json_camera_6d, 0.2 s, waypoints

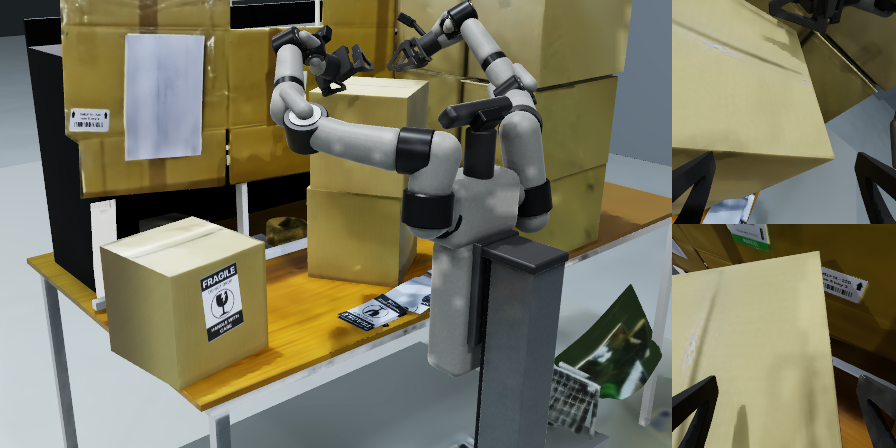R 159 -423 2132, -81 49 32, 29 -13 95, 88. L 50 -356 1914, 66 10 74, 71 -41 -58, 90. Camera 885, 0 -94 -34
{"right": {"position": [0.159, -0.423, 2.132], "rotation": [-0.502, -0.864, 0.034, 0.294, -0.133, 0.947], "gripper": 0.088}, "left": {"position": [0.050, -0.356, 1.914], "rotation": [-0.242, -0.908, 0.342, 0.707, -0.407, -0.578], "gripper": 0.090}}

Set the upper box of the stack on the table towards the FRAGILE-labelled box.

{"right": {"position": [0.160, -0.397, 2.141], "rotation": [-0.501, -0.857, 0.118, 0.307, -0.049, 0.950], "gripper": 0.089}, "left": {"position": [0.045, -0.326, 1.925], "rotation": [-0.247, -0.905, 0.348, 0.730, -0.409, -0.547], "gripper": 0.089}}
